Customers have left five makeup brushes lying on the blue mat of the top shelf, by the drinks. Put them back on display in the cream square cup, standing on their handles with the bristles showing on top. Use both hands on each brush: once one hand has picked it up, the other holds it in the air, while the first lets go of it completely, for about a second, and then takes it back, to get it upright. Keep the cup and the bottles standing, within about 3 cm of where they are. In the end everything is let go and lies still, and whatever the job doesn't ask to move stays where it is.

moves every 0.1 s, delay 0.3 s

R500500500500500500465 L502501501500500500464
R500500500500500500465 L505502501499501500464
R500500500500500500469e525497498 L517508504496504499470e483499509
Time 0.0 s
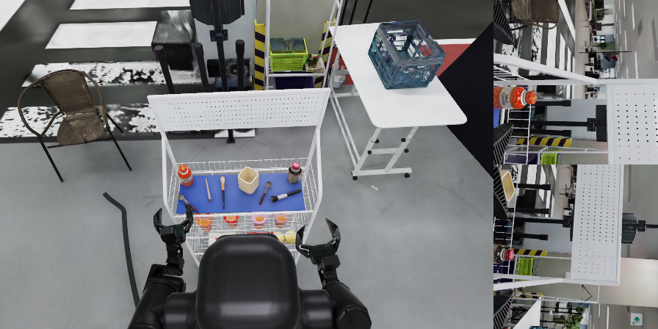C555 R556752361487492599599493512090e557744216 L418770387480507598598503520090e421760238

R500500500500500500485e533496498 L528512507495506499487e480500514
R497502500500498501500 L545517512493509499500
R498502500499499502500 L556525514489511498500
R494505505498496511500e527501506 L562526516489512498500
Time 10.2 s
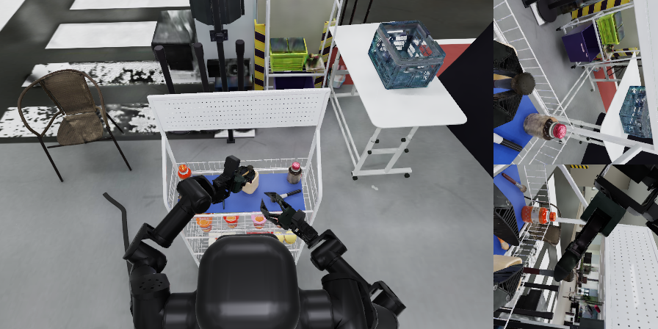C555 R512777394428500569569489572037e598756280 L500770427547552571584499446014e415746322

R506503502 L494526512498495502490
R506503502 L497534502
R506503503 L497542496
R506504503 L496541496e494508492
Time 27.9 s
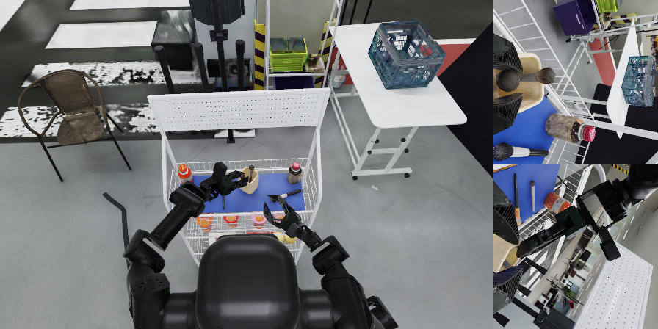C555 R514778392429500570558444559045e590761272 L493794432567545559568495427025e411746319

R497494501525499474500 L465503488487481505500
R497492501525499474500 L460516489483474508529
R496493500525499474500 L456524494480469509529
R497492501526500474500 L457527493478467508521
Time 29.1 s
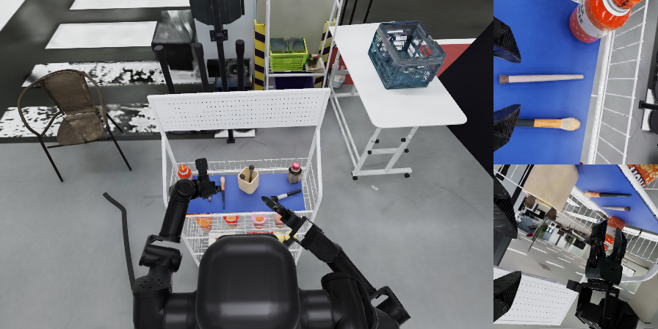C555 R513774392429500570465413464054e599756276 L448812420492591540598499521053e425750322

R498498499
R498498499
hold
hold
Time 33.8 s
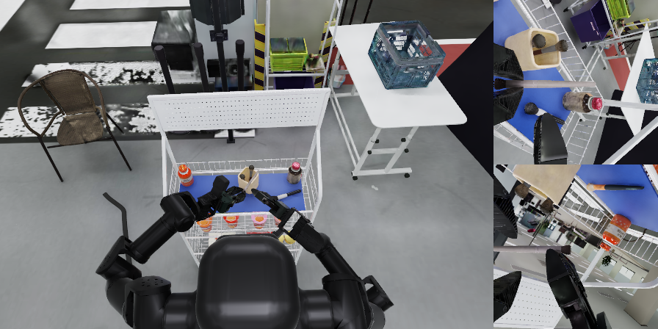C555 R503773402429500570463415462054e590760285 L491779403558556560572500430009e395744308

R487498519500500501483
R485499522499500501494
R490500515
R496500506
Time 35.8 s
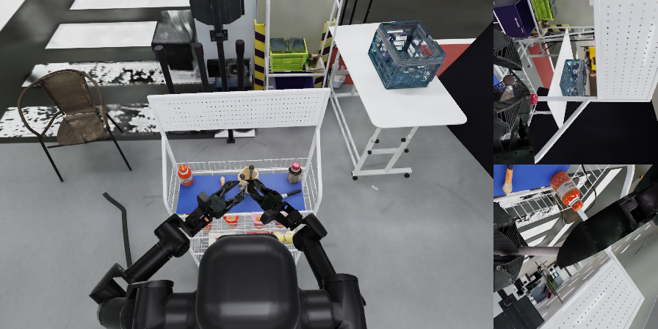C555 R495773411428500570546425548006e571767289 L492763403570506571571501430035e392751290

L502502504500499500468
L503500504500500500471
L501501503500500500482
Re509498502 L501500501500500500495
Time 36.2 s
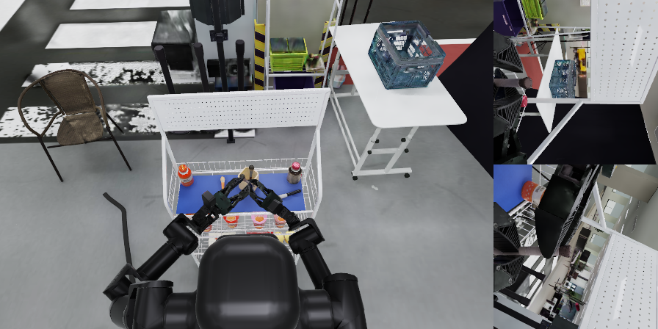C555 R496773411429500570563458565006e569768287 L496763407570500571571500430024e399756292

Re509498502 L501500500500500500495
L500500501500500500495
hold
hold
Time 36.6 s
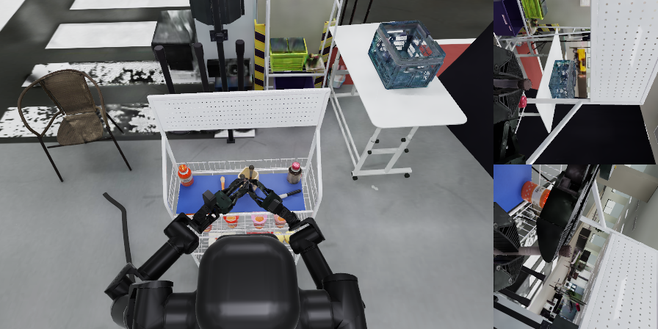C555 R496773411429500570564458565006e571767287 L497763408570500571571500430006e400756293

R500500499500500500532
R502500497500500500532
R512500488500500500526
R522502479500501500509e524496479
R529502474e528494474 L499500514495498504495
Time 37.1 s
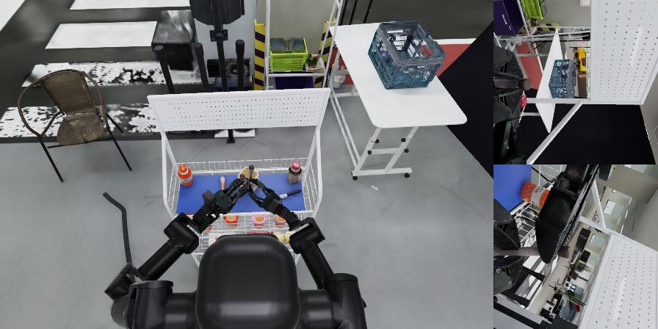C555 R496773411428500570563458565019e572767287 L497763408570500571571500430006e400756293

R528501471 L499501527491496507495
R528501472 L498492541488495509495
R528501473 L497495550484494511495
R519501481 L495491556485494511495
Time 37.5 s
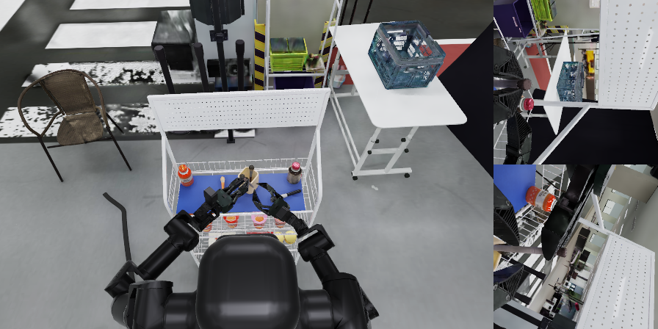C555 R505773402429500570564458565036e580765279 L496765412569507572573498431006e401755297

R511501490 L495494555484494511495
R506500497 L494501542488495509495
R504501500 L495506528493496506495
R503501500 L497528511496498503495e514503504
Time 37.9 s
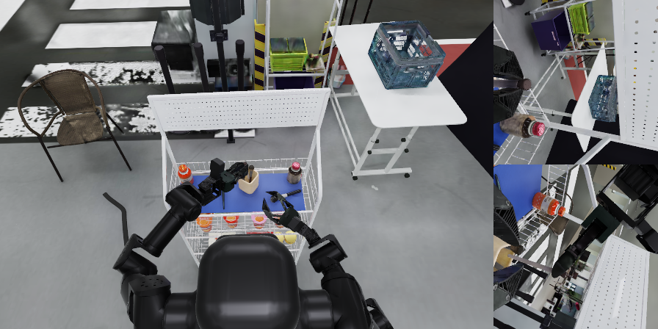C555 R513773393429500570564458565036e587763270 L495765431560535572578493438006e407748315

R503501500 L500537502e509513493
R503501501 L500545496
R503501501 L500543497
R503501501 L501540497
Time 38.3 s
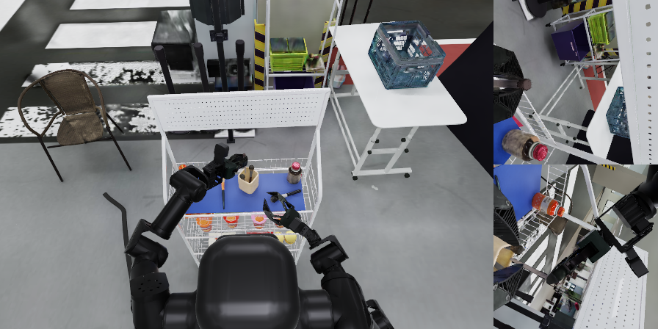C555 R514773392429499570564458565036e587762269 L494770441555545571581493442007e415743325

R503501501 L500537497
R503501501 L500525497
R503501501 L499515498
R502501501 L499508500500500501518
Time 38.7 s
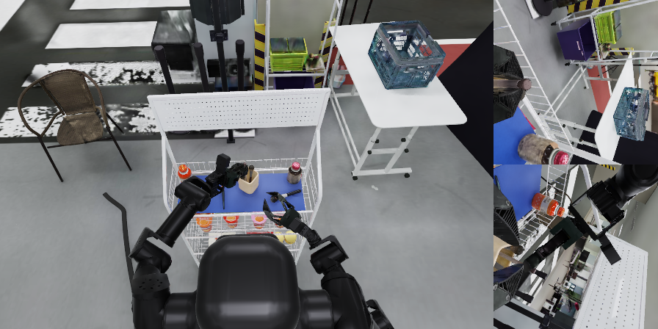C555 R514773392429499570564458565036e587762269 L494786440554545571581493442007e417748321

R502501500 L499509498499500501518
L500508497499500501515
L500506497499500501506
L499506498
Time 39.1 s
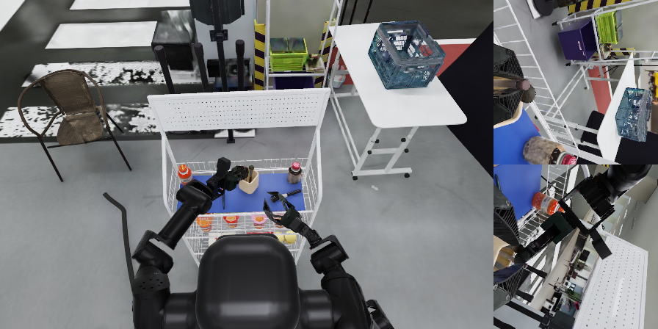C555 R514772392429499570564457564036e587762269 L494791440554545571581493442013e418749321

L499506498
L499505498
L499505498
L499505498
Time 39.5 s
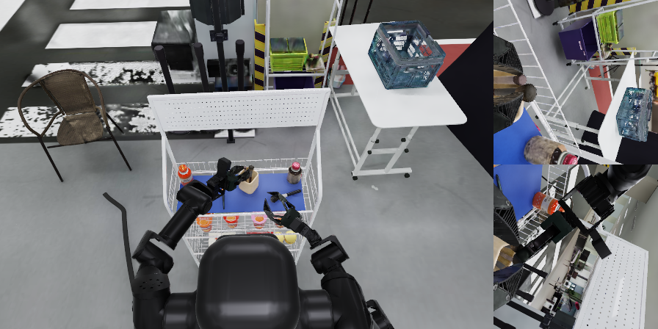C555 R515773392429500570564458564036e588762269 L494791440554545571581493442023e418749321

L499505498
L499505498
L499505498
L499505498
L499504498
L499504499
L499503499
L499503499
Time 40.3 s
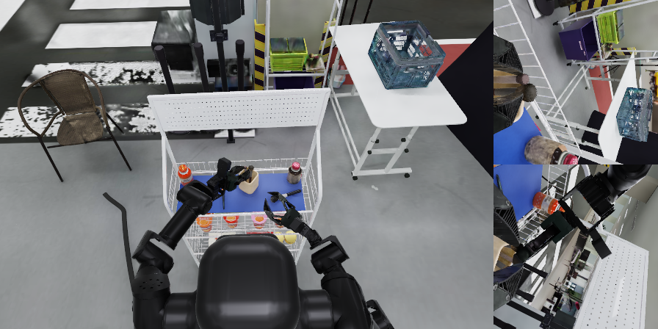C555 R515773392429500570564458564036e588762269 L494791440554545571581493442023e418749321

L499503499
L499502500
L499502500
L499502500
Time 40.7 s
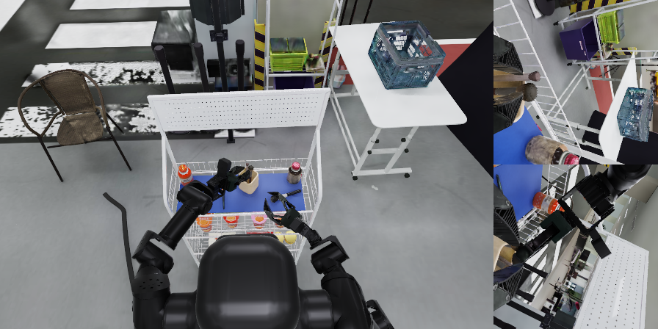C555 R515773392429500570564458564036e588762269 L494792440554545571581493442024e418749320

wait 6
R501503502498499497518 L495498495
R502506504497498494518 L491495491
R507512511492493484513 L486488484
R512523517487489474505 L485480479502500498500
R517524523485487468500 L492469459509502490500
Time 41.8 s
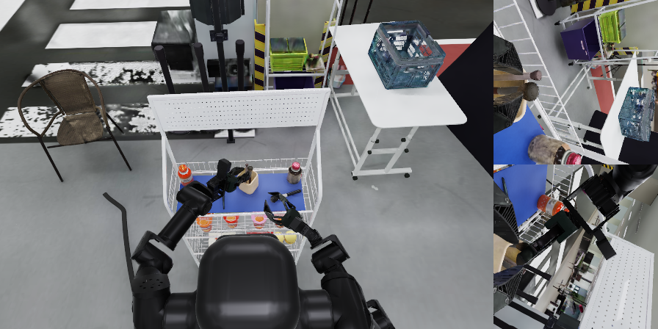C555 R515775393428504570562457566045e589761271 L493792438554546570581493442024e416750319

R516530523483485464500 L499464439514504484500
R519529526483485463500 L507470428515505482530
R520531527482486463500 L511467430517506481530
R521532527482486463500 L510473439514506482522
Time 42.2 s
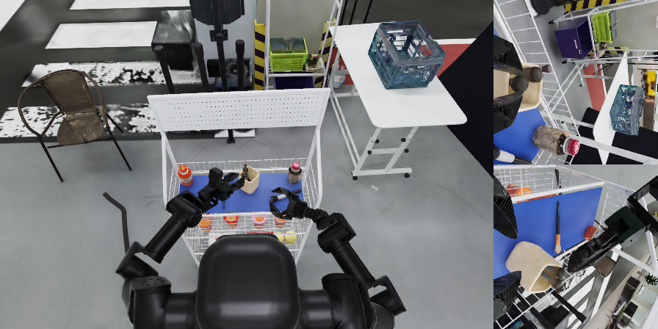C555 R521787399428547552530454583054e597755287 L488786424558538572580491441024e406753306

R519533527481486463500 L506478449511504485509e500509456
R519530525483487466500 L503484474507502491500e503506475
R519527523485488469500 L500490494503500496500
R516518515490493480500 L498489504503499499500
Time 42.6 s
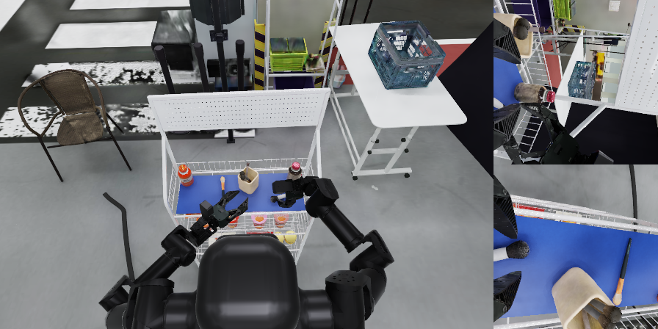C555 R529802409460590520487473595054e591743317 L493777396569507572572487432052e397757283

R510508508495498489500 L498490503
R508504503498500495500 L499490503
L499490503
L499490503
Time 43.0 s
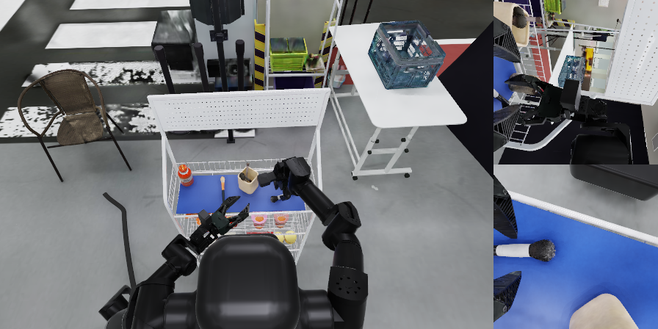C555 R534811416494600500468498595054e571732337 L494776391570502571571486431054e398758277

L499490503
L499490503
L499492503
L499495502
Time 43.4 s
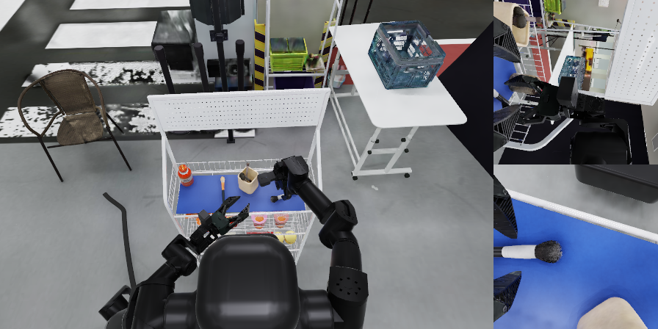C555 R535812417497600499467500595054e568731338 L494776391570502571571486431054e398758277

L499497501
hold
hold
hold
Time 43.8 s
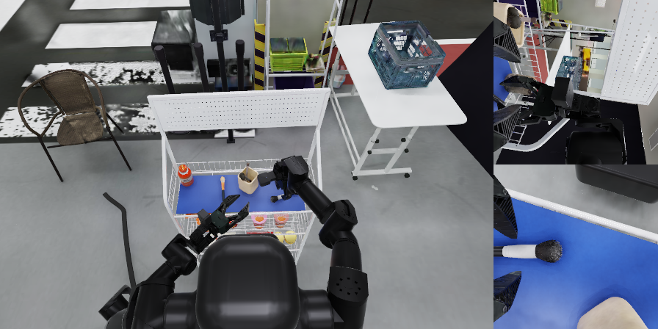C555 R535812417497600499467500594054e568731338 L494774392570500572571487431054e398758278

hold
R499507501500500500485
R499515502500500500485
R500519501500500500489
R501520500
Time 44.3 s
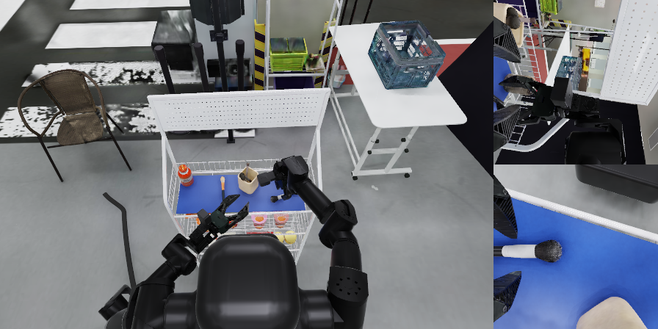C555 R535812417497600499467499594052e568731338 L493774392570500572571487431054e398758278

R501516499
R501511499
R501508500499500500492
R500506500499500500492
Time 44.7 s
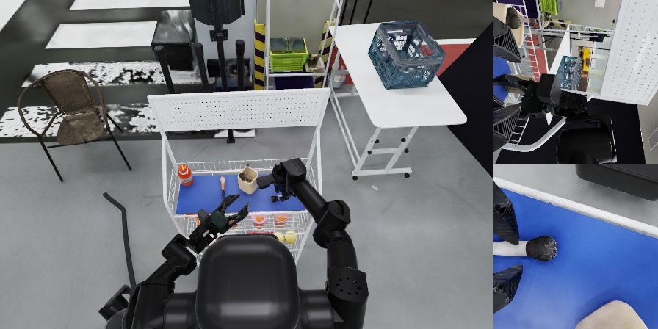C555 R534819417497600500467499594040e563732339 L493774392570500572571487431054e398758278

R502504500500500499463
R502504500500500499466
R500501500500500500478
R500500499500500500484
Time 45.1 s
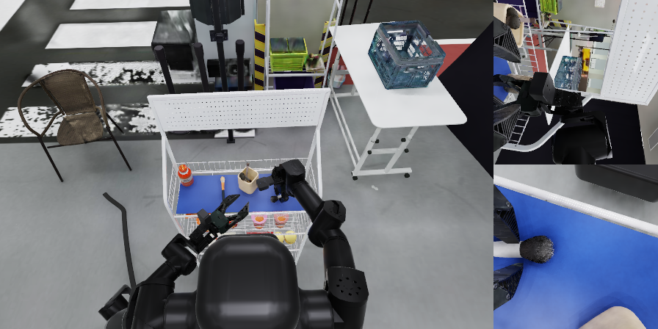C555 R534822417497600499466500594029e559731340 L493774392570500572571487431054e398758278

R501490499500500500484
R502481500500501500484
R499471501502503504490
R495467500503504507490e534498493
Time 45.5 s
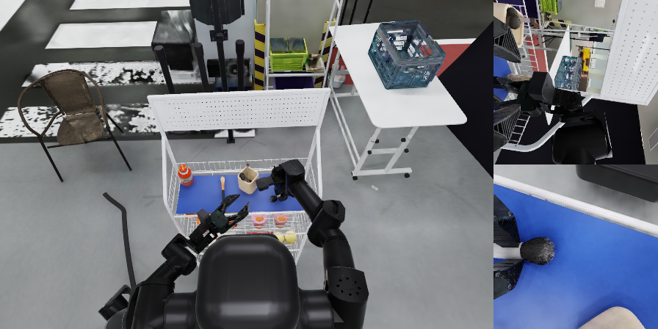C555 R534821417497600499466500594017e560731340 L493774392570500572571487431054e398758278

R488462498505509516490e541503486
R481458498507514523490
R478460496508518528490 L501500500
R474462495509519531490 L501500501
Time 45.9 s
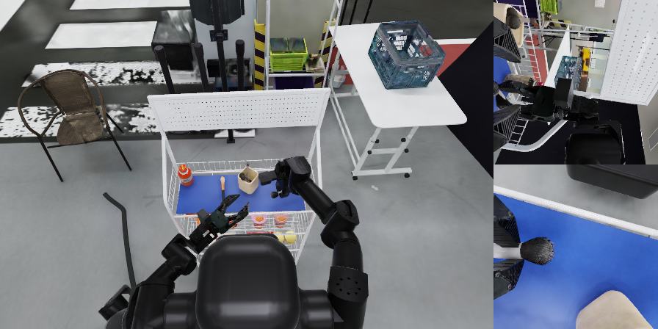C555 R533810417488599501473496596017e572732337 L493774392570500572571487431054e398758278

R475463493509520532490 L504500504
R478463493508521532490 L507501506
R478462493508521533490 L511503508
R479462493509521532490 L513503510
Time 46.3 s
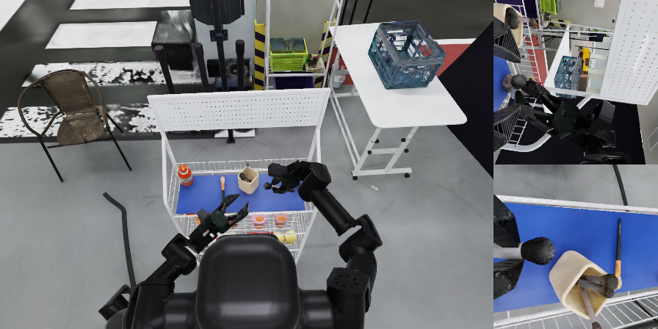C555 R523793416451585520506481598017e586740324 L494773393570500572571487431054e399758278

R477463492508520532490 L514502511
R478464492508520532490 L514502511
R483469494507518528490 L513503511
R487474494506514523490 L513503511
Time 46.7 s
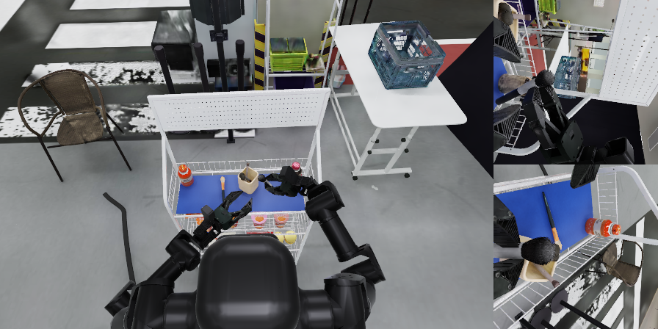C555 R514777414427550547545483588017e585755305 L497773397570499572571487431054e402760282

R494483497504509514490 L510503507
R497493497501505506490 L506503503
R501496500501502502490e509498498 L503503501
Re512497501 L503502499
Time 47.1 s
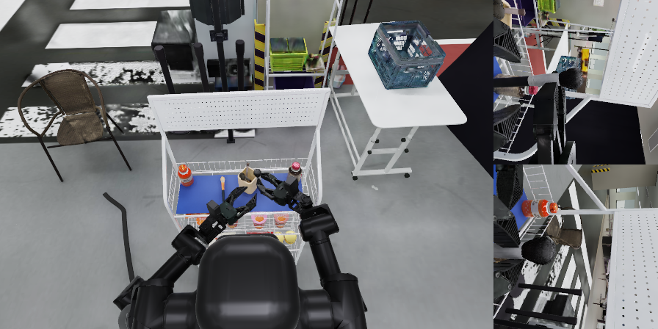C555 R506765412428517567568498573017e572767288 L502773402569499572571487431054e407762286

R503502501 L502503499
L502503499
L502502499
L502502499
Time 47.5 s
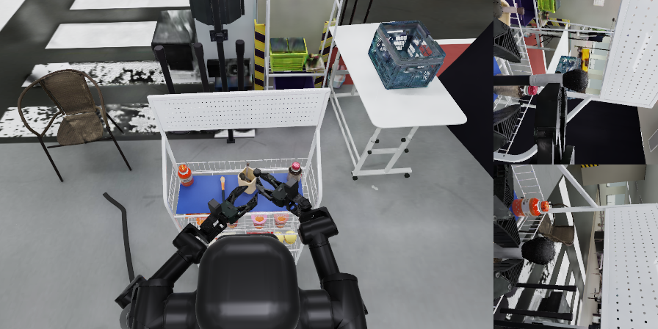C555 R506763411429514569570500572017e572767286 L503773402569500572571487431054e407762287

L502502499
L502502499
L502501499
L502501499
L502501499
L502502499
L502502499
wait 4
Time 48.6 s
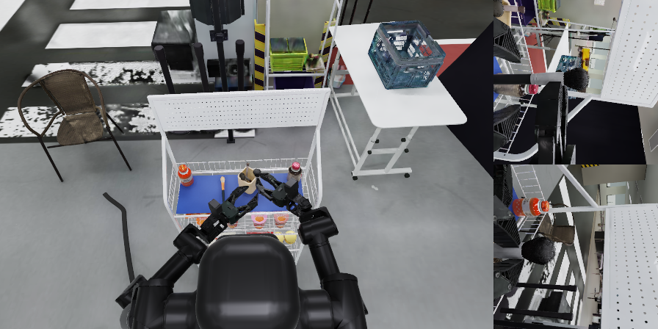C555 R506763411429514569570500572017e572767286 L503774402570500572571487431054e408762287

hold
L504502506500500500482
L509504513500500500482
L514504518501500501486
Re512496502 L516504521501500501495
Re515495502 L511502514
L504500507
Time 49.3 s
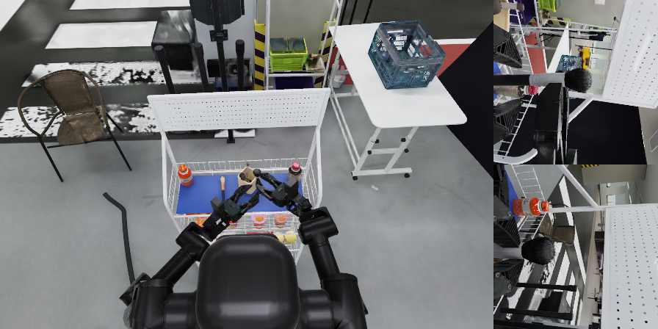C555 R506763411429514569570500572017e572767286 L506775406570500572571487431039e411763289

R499501499 L502500503500500500464
L503499502500500500464
L501500501500500500475
Re505498501 L500500500500500500488
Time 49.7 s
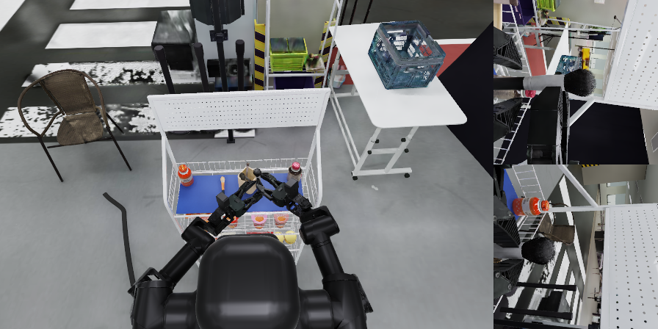C555 R506763411429514569570500571017e576766287 L510775411570500572571488431031e416764294

R500500498499500500539e507498500 L500500500500500500488
R501500497500500500539 L500500501500500500488
R508498490499500499533 L500500501501500501490
R515498482497500498514 L500500500502500502490
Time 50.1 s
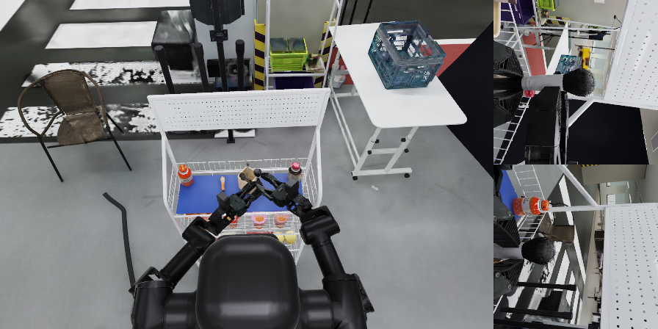C555 R507763411429514569570500571020e577765287 L510775411570500572571488431013e416764294

R516496483493500494500 L499499500503500503490
R512496486490500490500 L499499501503500503490
R503493498490500489500 L498498501504499503490
R494497506490500489500 L498499501504499503490
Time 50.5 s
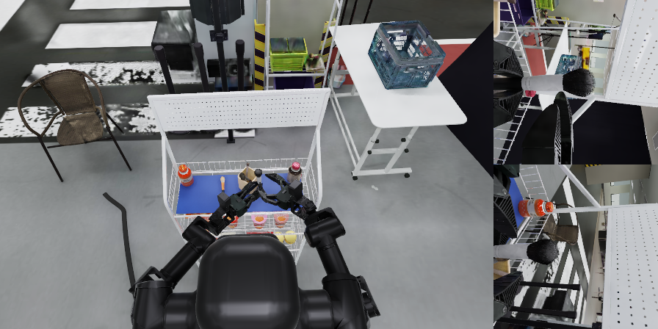C555 R511763407430519569570501571055e581764286 L511776411570500571571490430013e416764295

R485503513494499493500 L498500500503500502490
R481506517497499497500 L498500501503500502490
R488510511497500499493
R495504505499500499493
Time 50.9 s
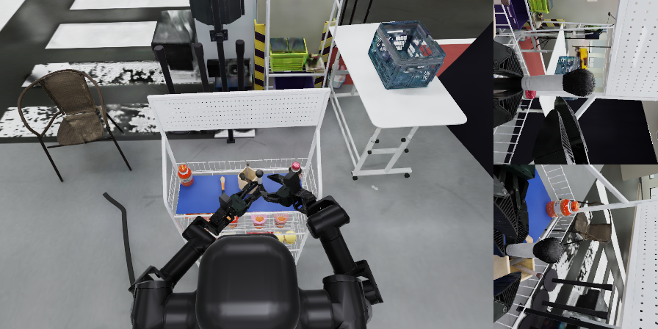C555 R511763407435539565570500571055e584761295 L511775411570500571571497430013e416763295

R498503503500500500460
R497502502500500500460
R498502500499500500461
R498501500499500500479
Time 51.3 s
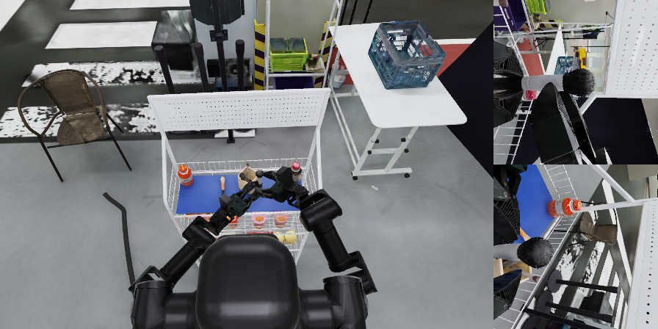C555 R507765411435542564570500571045e581760301 L510776411570500571571499430013e416763295

R498501499500500500485
R498501499500500501485
R499501499500500501485
hold
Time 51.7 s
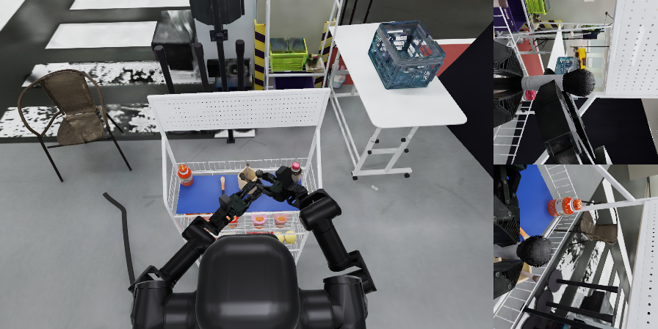C555 R507765411436543564570499571017e580760301 L510775411570500571571500430013e416763295

hold
hold
hold
hold
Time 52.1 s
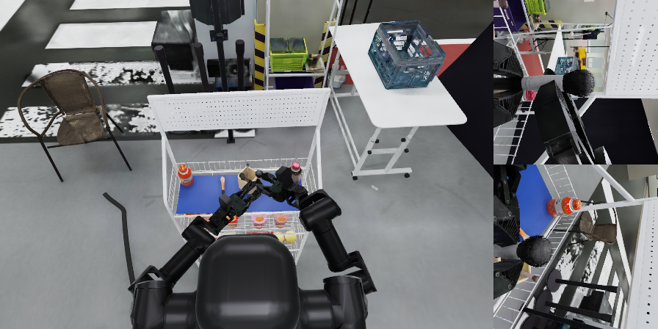C555 R507765411436542564570499571017e580760301 L510776411570500571571500430013e415763295

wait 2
L499500499500500501529
L497500498500500501529
R500500501 L488500488500500500525
L478502479500500500510
R497499512499499500490 L472502474
R495498522498499501490 L472500473
R495496535498499502490 L472500473
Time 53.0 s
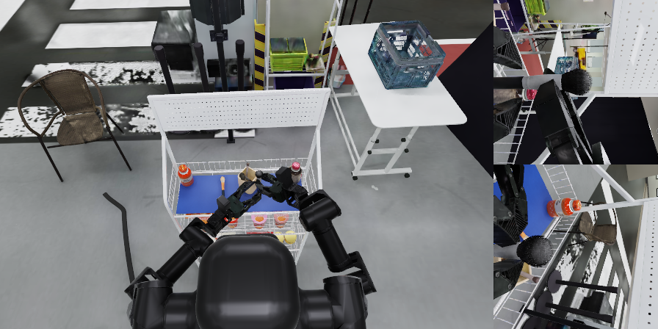C555 R507766411435542564570500571017e580760302 L507775408570500571571500430039e412762292

R493496542498498502490 L473500474
R493496545498498502490 L481500482
R493497545497498502490 L490500490
R496505533 L496499496
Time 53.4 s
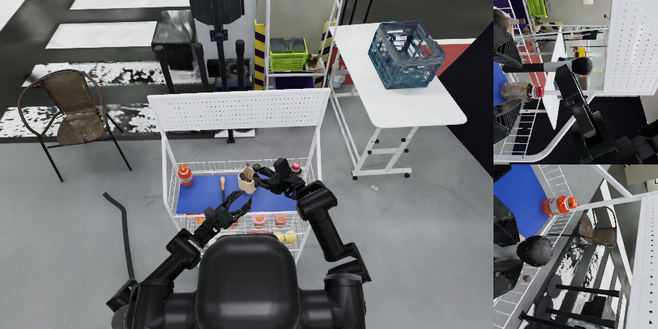C555 R503765421433543560568504573017e577757310 L496775396570500571571501430041e401759283

R499511521499500500490 L498500499
R499527507
R500534501e504504495
R501542495e505506491
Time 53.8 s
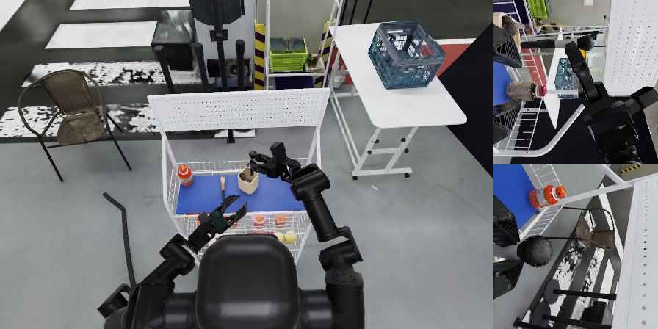C555 R500766436430543557566508575017e571750322 L492775392570500571571500430041e397757279

R505542496
R503538497
R501535497
R500523498
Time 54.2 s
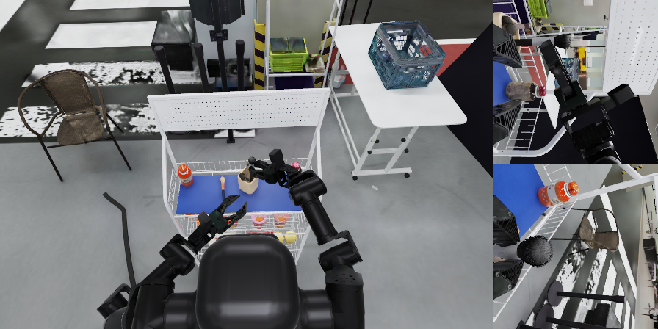C555 R499779436430543557566508575017e571751321 L492775392570500571571500430041e397757279

R501514498
R501505500500500500518
R500504500500500500518e506497502
R500501501500500500515e506496502
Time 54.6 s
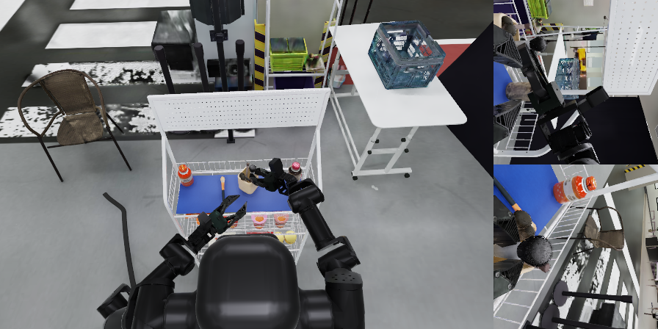C555 R500792434430543557566509575017e570753319 L492775392570500571571500430041e397757279

R504500502501500499506
R503499502
R503500501
R503500501
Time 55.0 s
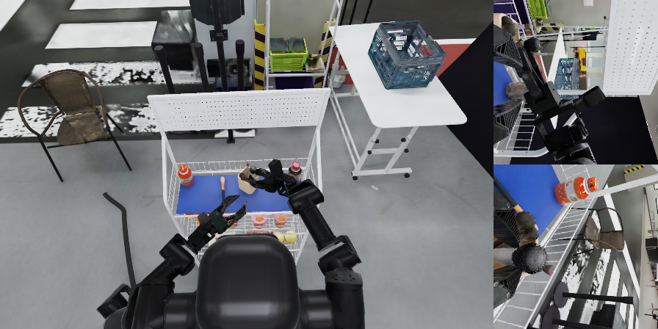C555 R499793434430543557566509575032e571753319 L492775392570500571571500430041e397757279

R503500501
R502500501
R502500501
R502500501
R502500501
R502500501
R502500501
R502500501
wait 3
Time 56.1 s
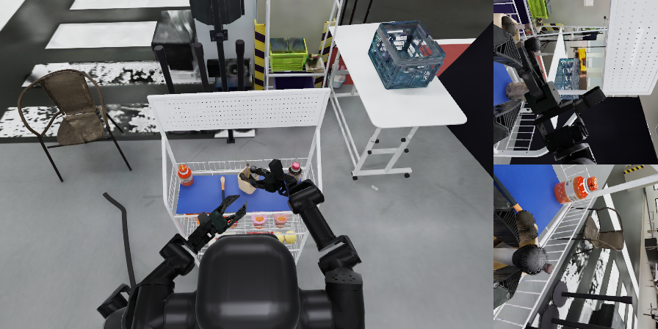C555 R499793434430543557566509575033e571753319 L492775392570500571571500430041e397757279

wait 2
R505497496 L496506505496496501513
R509494492 L491513510492492503513
R515489484498502502500 L481527520483483507510
R518485478497503505500 L472539530475474510500
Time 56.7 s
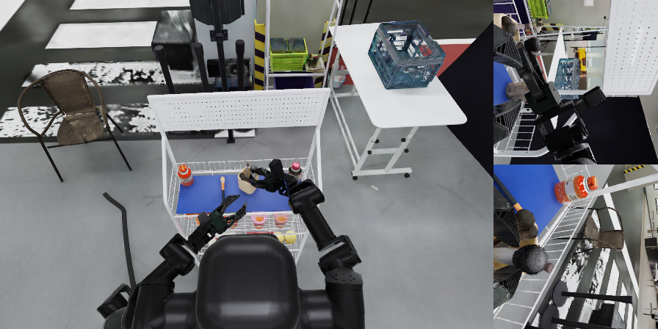C555 R500793434430543557566508575033e572753318 L491776393569501572572500431042e397757279

R517474459491510522500 L471539532473472511500
R514466440485517537500 L471538535473472511500
R511467432484516543521 L470538537474472511500
R506464434485514546521 L469539537474471511500
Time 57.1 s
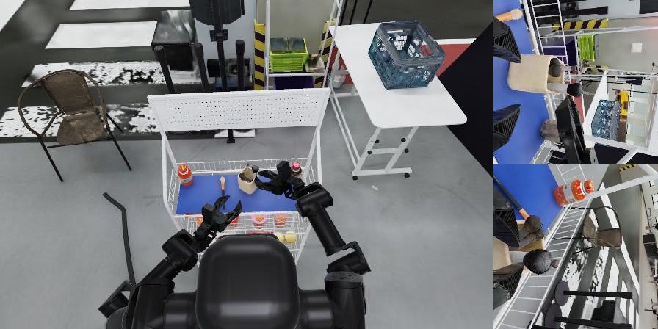C555 R507787427429539558568519570033e577756309 L480792402542533585590491458053e400758282

R507473445485510541515 L478528527481480508500
R506479455485506536505e487503447 L488516517489489504500
R505489477492504519500e506497472 L492509508495494502500
R503502494498501503500 L500502503
